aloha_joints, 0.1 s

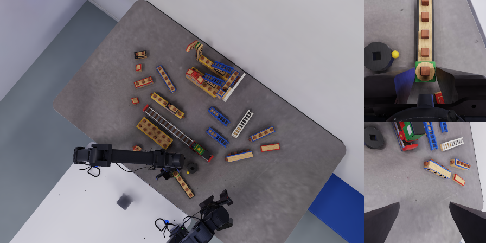R joints -14 53 48 -44 -12 97, 271 -329 183, 65 7 -76, 74 -31 60, 76. L joints -57 123 88 -36 21 -132, 217 -121 33, -14 -45 -88, -96 29 1, 31. Camera 296 -116 1526, 10 9 -99, 61 -79 -1
[-0.992, 2.154, 1.533, -0.626, 0.366, -2.296, 0.35, -0.251, 0.930, 0.833, -0.769, -0.209, 1.701, 0.86]

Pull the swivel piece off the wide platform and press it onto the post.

[-0.994, 2.163, 1.493, -0.630, 0.330, -2.298, 0.00, -0.251, 0.930, 0.833, -0.769, -0.209, 1.701, 0.87]
